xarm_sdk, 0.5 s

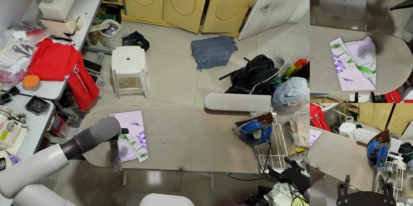R 257 -430 299, 76 31 -57, 39 -92 2, 71. L 405 210 167, 26 4 -97, -15 99 0, 31. Camera 75 35 1174, 44 1 -90, 3 -100 0
right.set_servo_cartesian([256.7, -430.1, 298.8, 177.8, -55.3, 24.8])
right.set_gripper_position(850)
left.set_servo_cartesian([404.7, 210.3, 167.3, 180.0, 15.1, -171.4])
left.set_gripper_position(376)

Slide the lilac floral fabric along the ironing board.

finish()
